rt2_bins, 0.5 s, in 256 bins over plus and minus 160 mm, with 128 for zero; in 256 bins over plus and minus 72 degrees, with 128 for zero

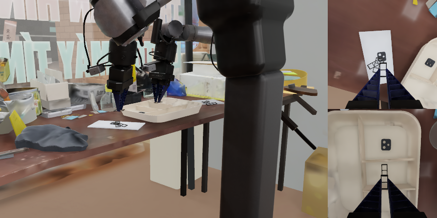R 344 9 48, 1 29 -96, 100 -3 0, 15. L 294 255 61, 22 -2 -98, 40 -91 11, 15. Camera -508 952 285, 64 -74 -21, -76 -65 0

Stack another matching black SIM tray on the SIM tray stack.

0 128 140 116 128 128 128 233 128 128 128 128 128 128 233
